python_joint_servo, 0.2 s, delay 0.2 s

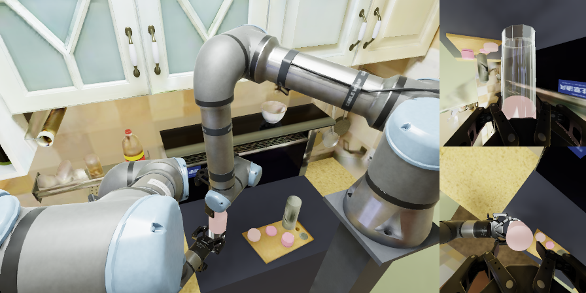R joints -53 -173 -102 6 92 -1, 463 -107 330, -1 4 -100, 62 -78 -4, 87. L joints -102 -214 -58 -92 -50 3, 466 -108 197, 61 -79 -5, 79 61 2, 74. Camera -214 114 1203, 75 -26 -61, -32 -95 0
right.servo_j([-0.920, -3.022, -1.787, 0.110, 1.610, -0.024])
right.gripper.move(0.087)
left.servo_j([-1.777, -3.731, -1.012, -1.603, -0.871, 0.053])
left.gripper.move(0.074)

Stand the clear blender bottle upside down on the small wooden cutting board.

right.servo_j([-0.953, -3.128, -1.682, 0.113, 1.646, -0.057])
left.servo_j([-1.777, -3.731, -1.011, -1.603, -0.871, 0.053])
left.gripper.move(0.034)
